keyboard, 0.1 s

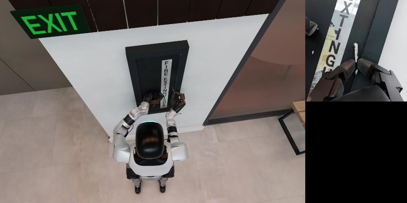R 124 991 610, -39 -36 85, 91 -31 28, 4, tips -10 83 129, -9 93 125, -48 46 59. L 47 955 558, 99 11 8, -8 1 100, 0, tips -1 80 121, 0 85 127, 45 45 60. Camera 1946, -2 87 48, 100 2 0

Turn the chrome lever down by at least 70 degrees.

R> a1 j1 x4
